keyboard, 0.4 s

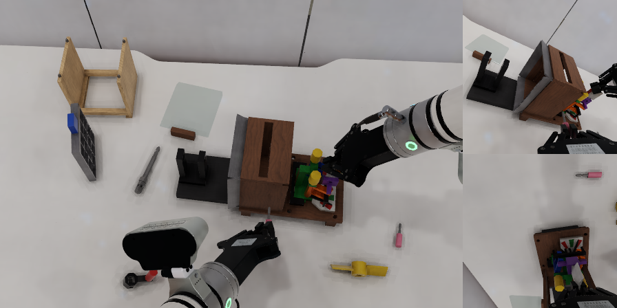R 145 650 315, -49 86 13, -23 2 -97, 6. L 48 673 224, 45 59 67, 84 -54 -10, 8. Camera 776, 0 89 46, 100 0 0

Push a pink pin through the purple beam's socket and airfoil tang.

R> x6 L> d41 f3 w10 e2 l5 x8
